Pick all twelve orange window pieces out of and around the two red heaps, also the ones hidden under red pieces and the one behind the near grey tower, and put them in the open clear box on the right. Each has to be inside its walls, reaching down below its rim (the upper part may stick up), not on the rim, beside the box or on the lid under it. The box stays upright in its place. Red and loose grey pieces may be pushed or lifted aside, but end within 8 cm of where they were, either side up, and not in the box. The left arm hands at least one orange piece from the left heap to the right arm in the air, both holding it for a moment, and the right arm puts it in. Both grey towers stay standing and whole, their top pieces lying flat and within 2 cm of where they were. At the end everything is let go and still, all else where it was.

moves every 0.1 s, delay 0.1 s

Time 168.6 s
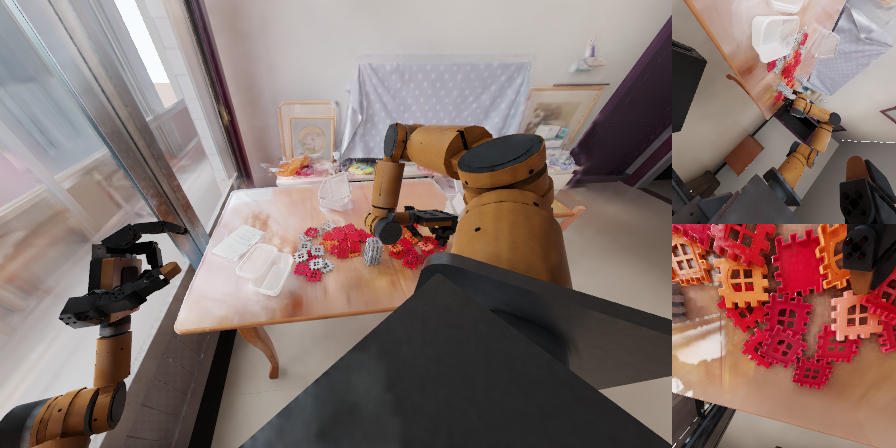C542 R599667408504598481407510535056e548563407 L417590324597498525475490596069e396635201 E462542

R500495500e496493498
R500495500e496493498
R500497505502500500500
R501499509504501499500
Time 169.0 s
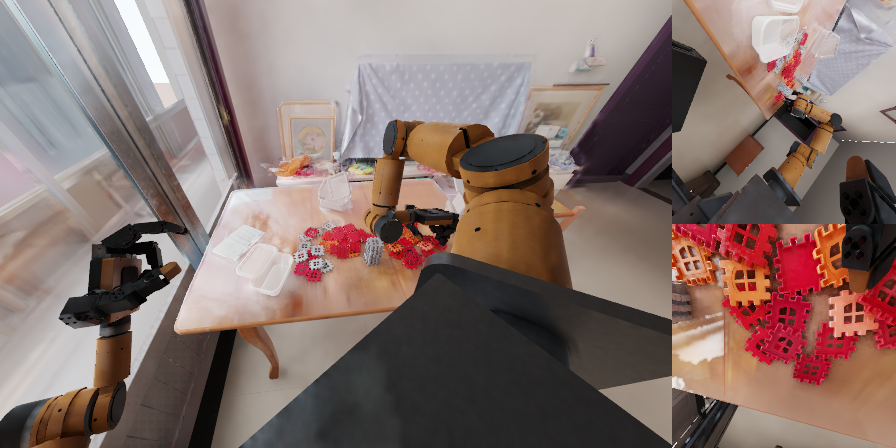C542 R599665409504598483407510535057e548561407 L417590324597498525475490596069e396635201 E462542

R502500512505501499500
R503500513505500499500
R503500513505500498500
R503500513505501498500
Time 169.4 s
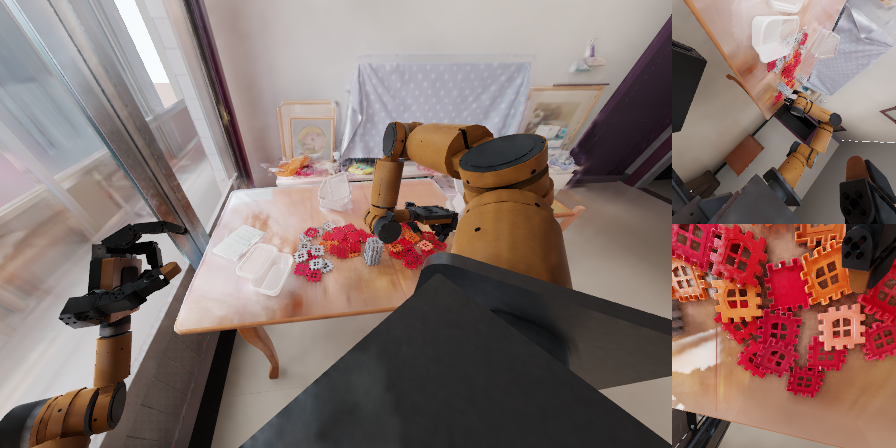C542 R600665414506599490407509536057e547563407 L417590324597498525475490596069e396635201 E462542

R503500513505501499500
R503500513506500499500
R503500511505500498500
R503501510504501498500
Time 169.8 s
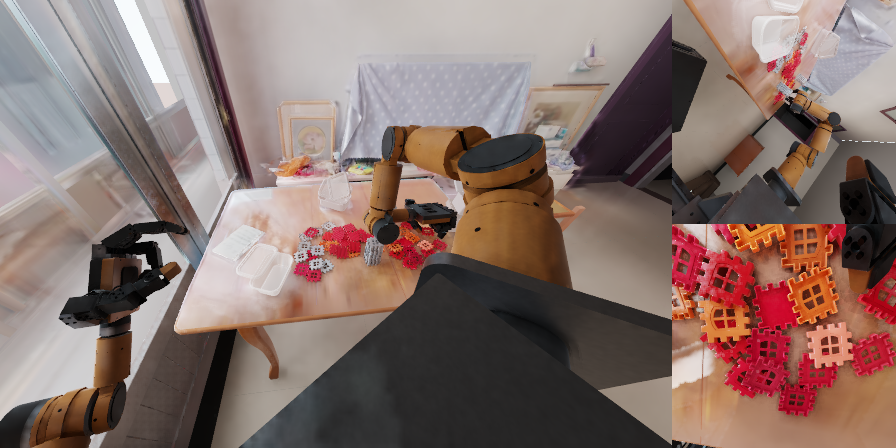C542 R602665420508600498408508538057e547565406 L417590324597498525475490596069e396635201 E462542

R501506505
R500510501
R500506500499499500513
R500501500500499500513
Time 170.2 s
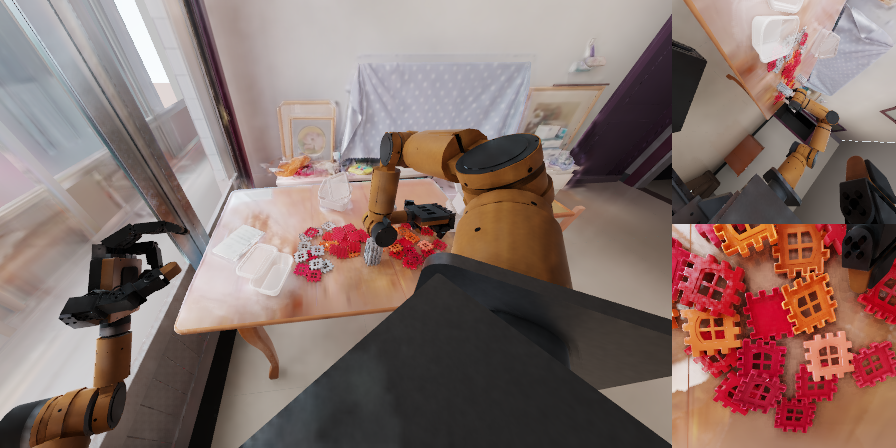C542 R602668421509600500408508538065e546568406 L417590324597498525475490596069e396635201 E462542

hold
hold
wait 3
R500497500
R500493500
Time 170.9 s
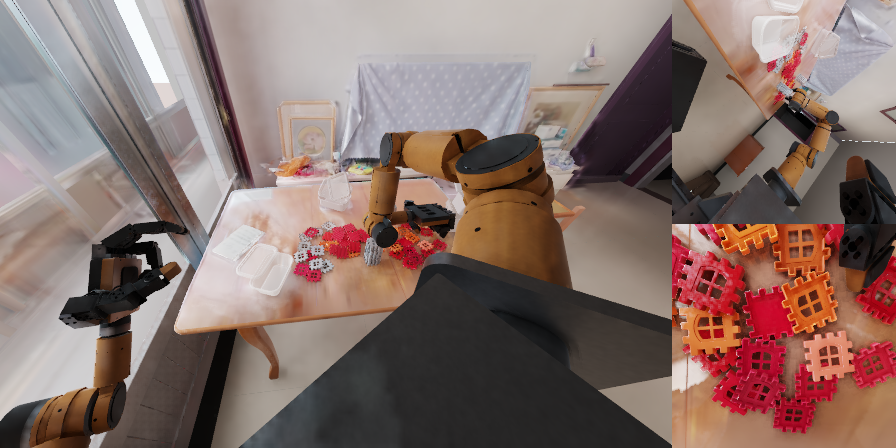C542 R602667421509600500408508538069e546567406 L417590324597498525475490596069e396635201 E462542

R497491502
R494490504
R492489504
R492489504
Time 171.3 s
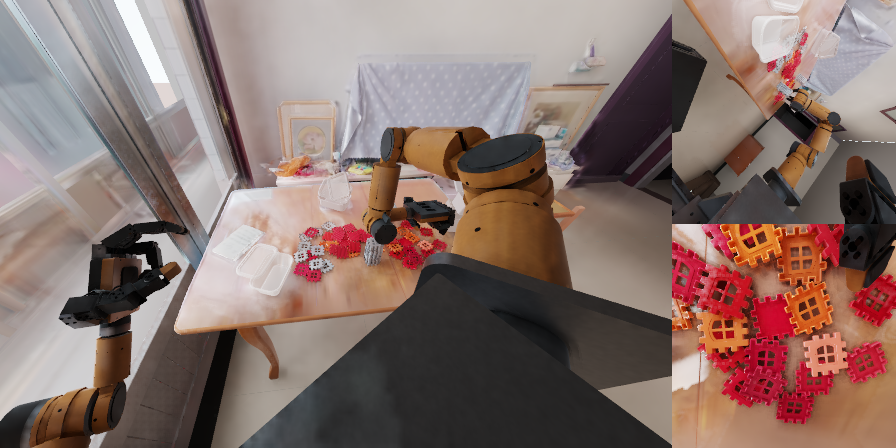C542 R600663422509600500408508538069e546564406 L417590324597498525475490596069e396635201 E462542

R492489505
R493491504
R497490502
R500487501
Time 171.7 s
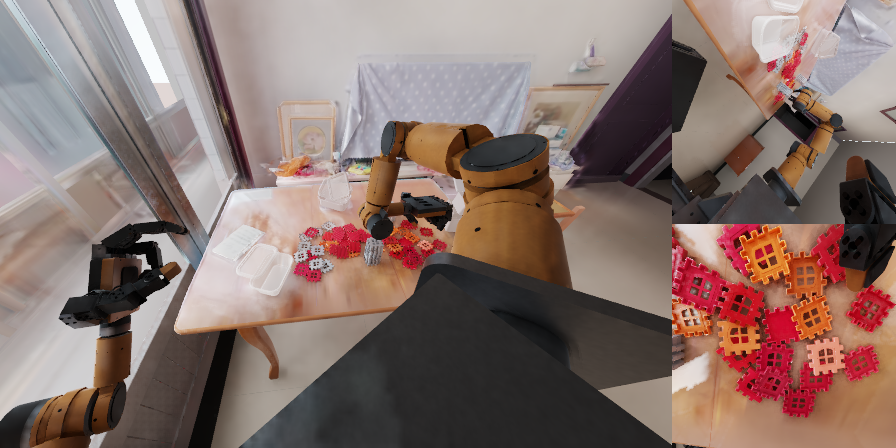C542 R597658424509600500408508538069e546560406 L417590324597498525475490596069e396635201 E462542

R500488501
R500494500
hold
hold
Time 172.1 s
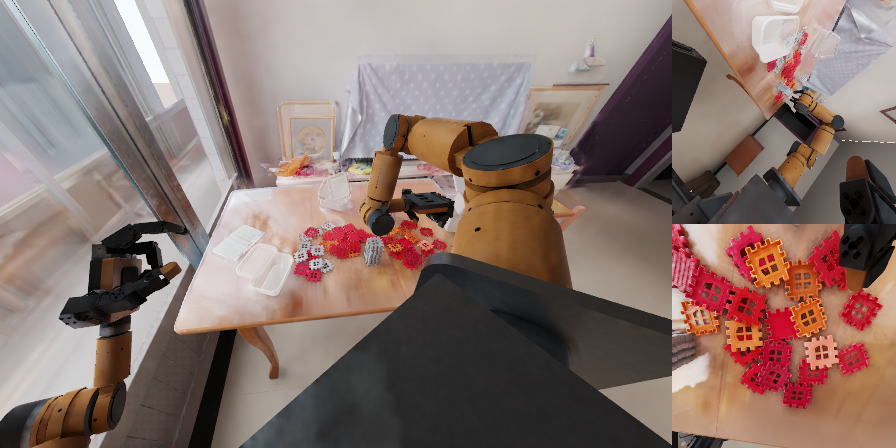C542 R597655424509600500408508538069e547557406 L417590324597498525475490596069e396635201 E462542

hold
R497502497499500500500e496500498
R489506488496497500500e483500491
R480508480494494500500e467500481
R475506478494492500500e456498471
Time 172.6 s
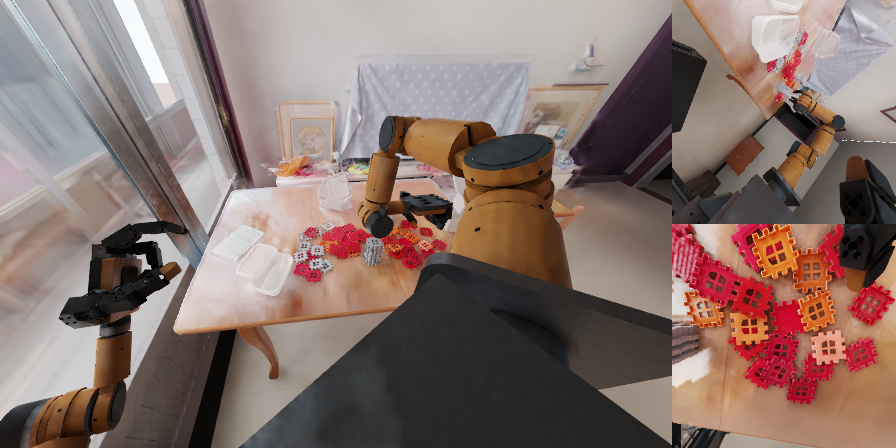C542 R593657419509599495406510534069e539557401 L417590324597498525475490596069e396635201 E462542

R473501482497490500500e452495463
R474495489499490500500e455493458
R476491496501491500500e461492458
R480490502503492500500e471493464
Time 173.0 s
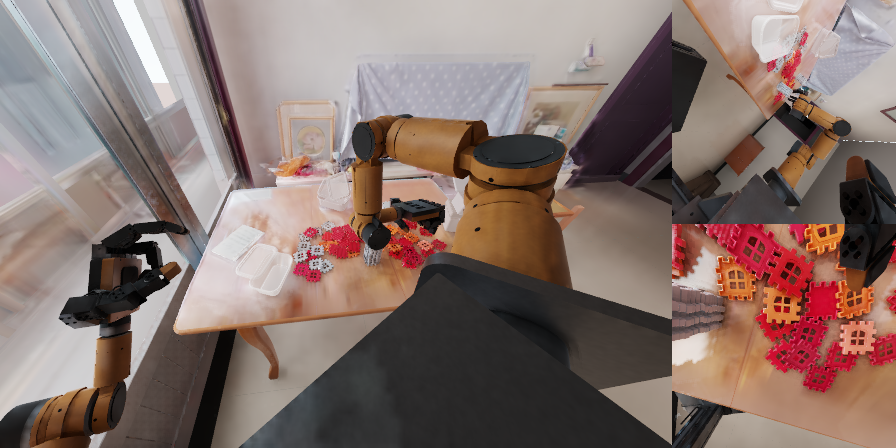C542 R583656413510599494403511521069e523555388 L417590324597498525475490596069e396635201 E462542

R487493503502495500500e483496477
R495497501e494498491
hold
hold
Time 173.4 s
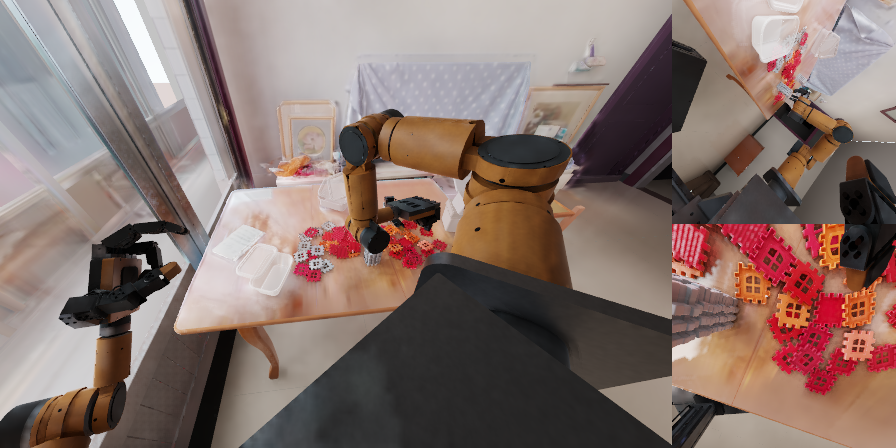C542 R580654414510599496402511517069e516554379 L417590324597498525475490596069e396635201 E462542

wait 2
R502504498500497500500e496505495
R507514493499490500500e487516481
R515522485497484499500e479529465
R523522477496482499500e478536454
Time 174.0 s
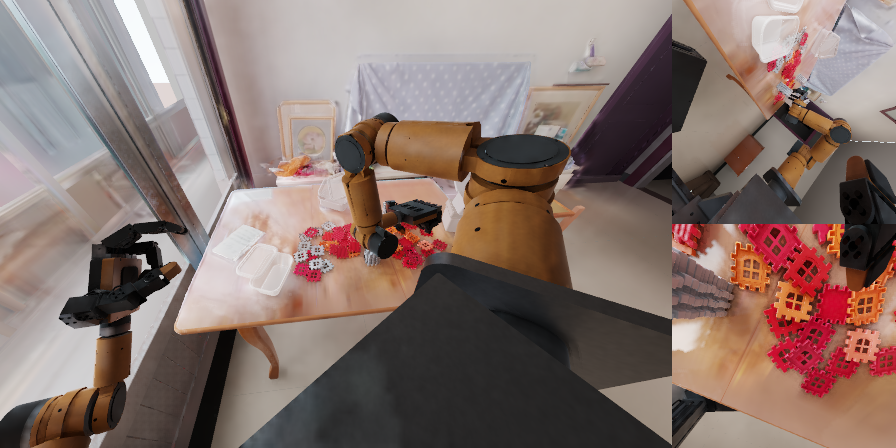C542 R583660411510599496401510503069e512560372 L417590324597498525475490596069e396635201 E462542

R528515473494484498500e482535451
R528505475494488497500e488528456
R519500485497493498500e494517470
R508499494e498507488
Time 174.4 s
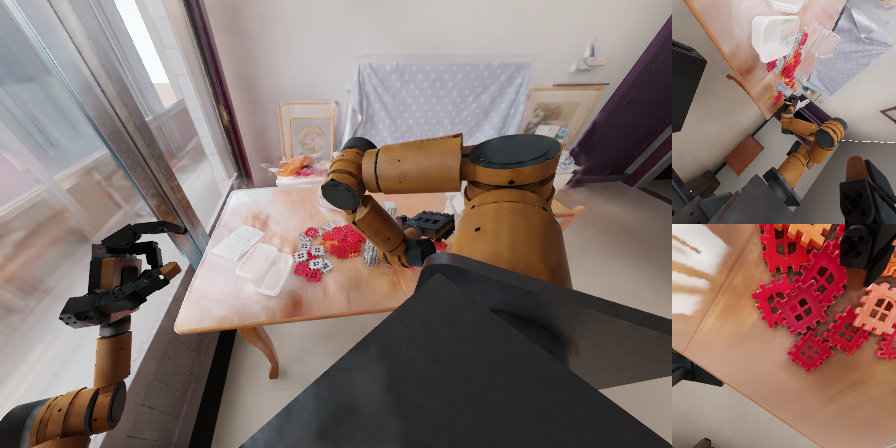C542 R593664401512599492402511485069e506571357 L417590324597498525475490596069e396635201 E462542

R502500499
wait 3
R500501500
R500503501499500500500
R500503501e503499511
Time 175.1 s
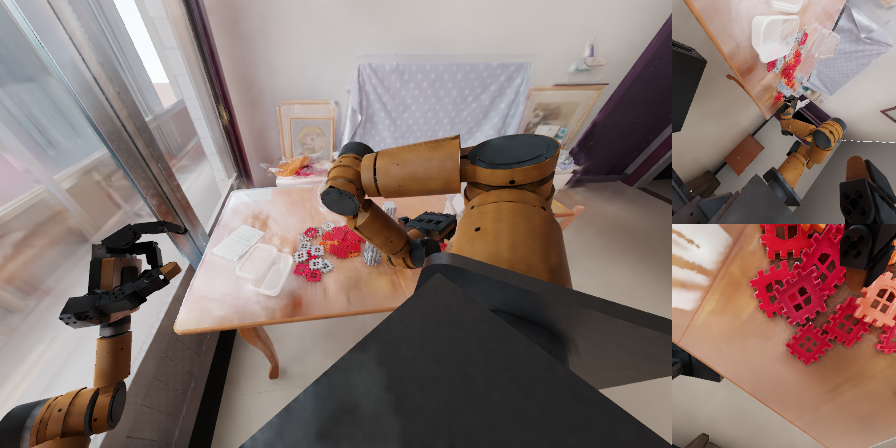C542 R593665401513599491402511485069e506572355 L417590324597498525475490596069e396635201 E462542

R500503500e503500512
R501503499499501499500
R500503500
R500502501
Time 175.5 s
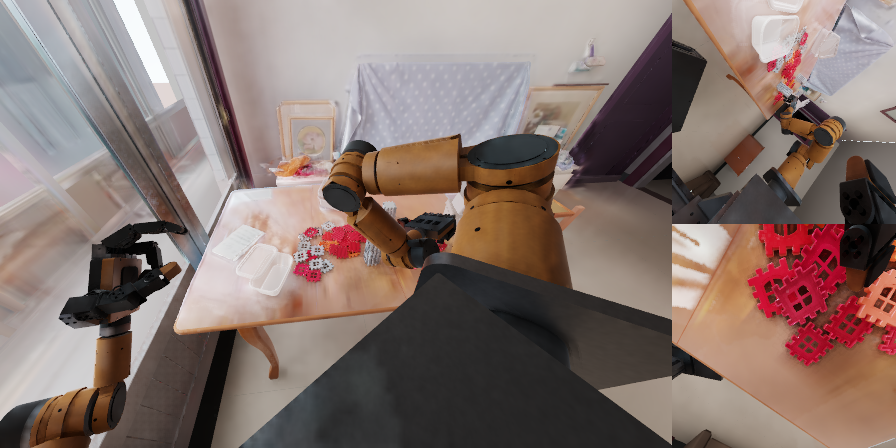C542 R593666401514599490402512485069e507572358 L417590324597498525475490596069e396635201 E462542

R500502500
R500502500
R500503499
R500503499e503502507
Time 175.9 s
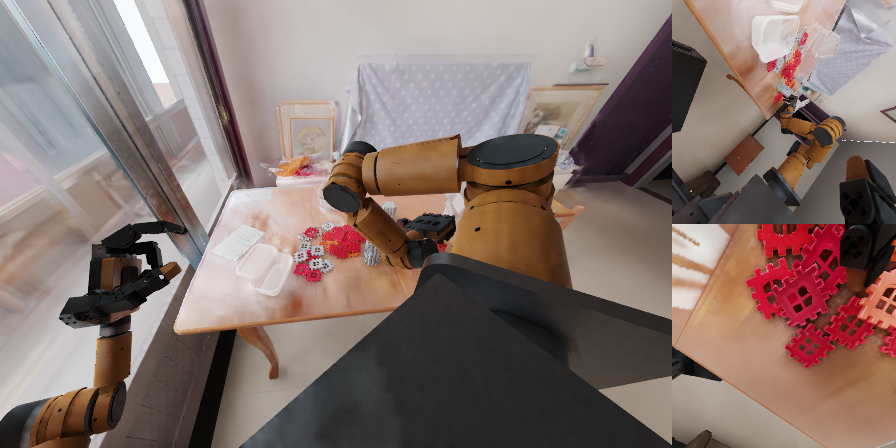C542 R593666401514599490402512485069e507573359 L417590324597498525475490596069e396635201 E462542

Re503500508
R501502500
R500502500
hold
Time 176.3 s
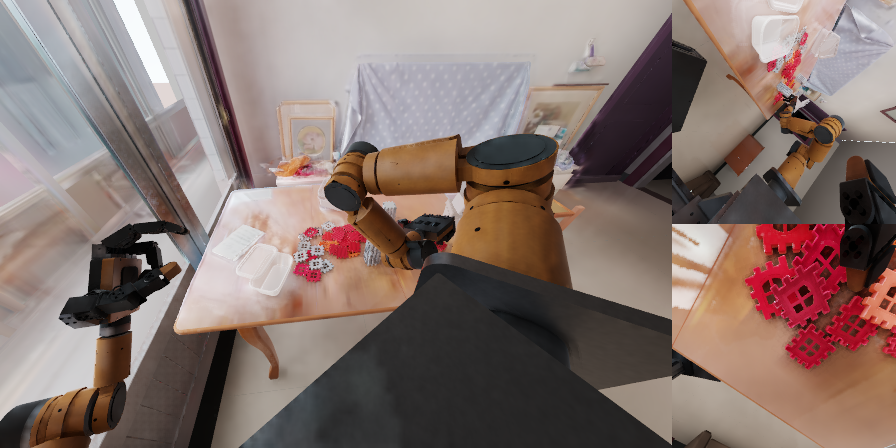C542 R593667401514599490402512485069e508573360 L417590324597498525475490596069e396635201 E462542

R500501500500500500495
R500501500500500500495
R500501499
R500502499
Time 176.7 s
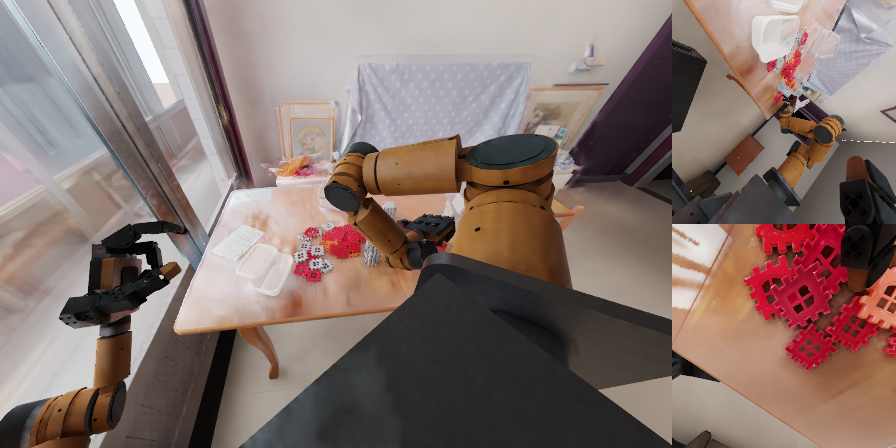C542 R593667401514599490402512485063e508574360 L417590324597498525475490596069e396635201 E462542

R500502500500500500493
R500501500499500500494
hold
hold
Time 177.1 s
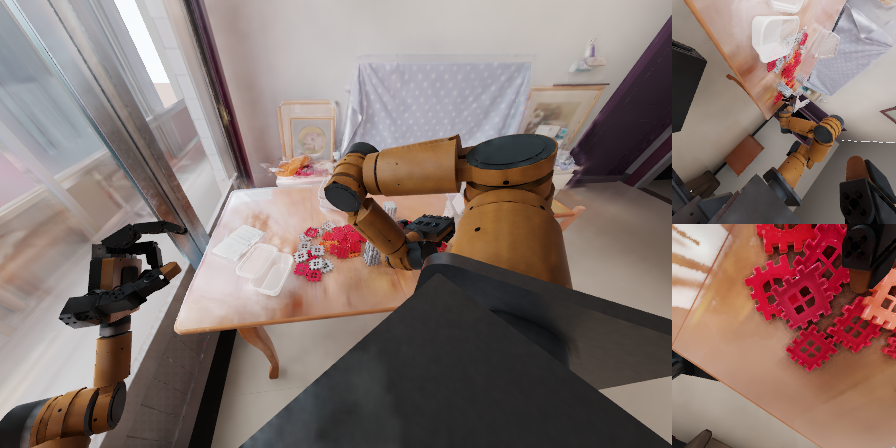C542 R593668401514598489402512485057e508574361 L417590324597498525475490596069e396635201 E462542

hold
hold
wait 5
R501500500500500500494
R500500500500500500494
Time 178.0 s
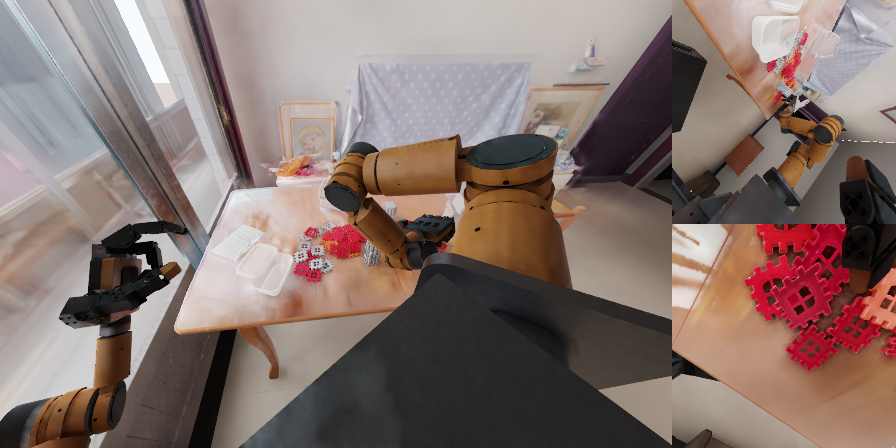C542 R593668401514598489402512485052e508574361 L417590324597498525475490596069e396635201 E462542

hold
hold
hold
hold
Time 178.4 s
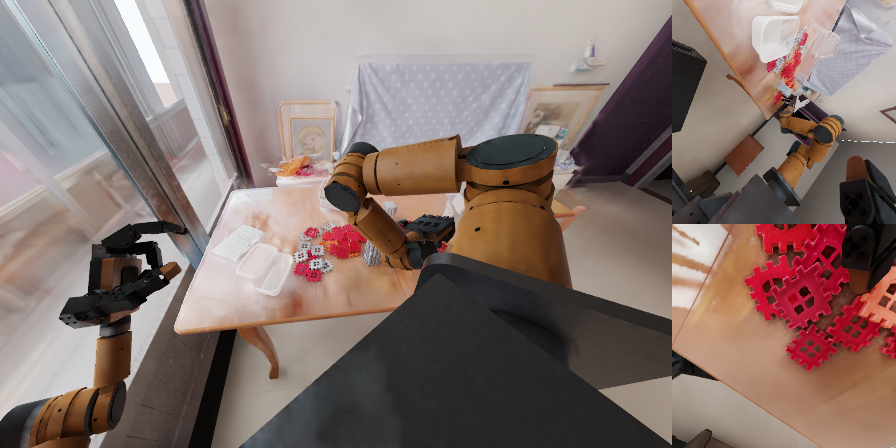C542 R593668401514598489402512485050e508573361 L417590324597498525475490596069e396635201 E462542

R500498500
R500496500
R500492500
R500487500
R500486500
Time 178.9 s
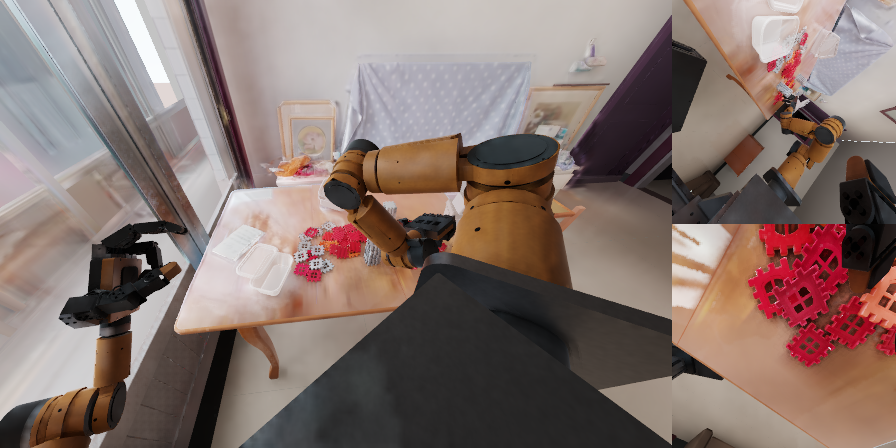C542 R593664401514598489402512485050e507571360 L417590324597498525475490596069e396635201 E462542

R500486501
R500489501
R500493500 L500498501
R499498500
